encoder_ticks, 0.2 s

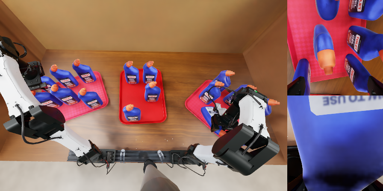R joints -37 88 67 -89 10 -29, 124 -379 142, -38 8 -92, -12 -99 -3, 56. L joints 37 113 131 -95 0 -75, 319 477 280, 20 13 -97, 90 37 23, 72. Camera 5 6 811, 42 -1 -91, 1 -100 1
1623,3050,2805,1036,2167,1717,56,2466,3334,3538,967,2047,1195,72

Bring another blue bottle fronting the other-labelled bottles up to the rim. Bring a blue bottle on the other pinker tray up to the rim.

1624,3046,2833,1036,2140,1709,17,2466,3334,3538,967,2047,1195,72
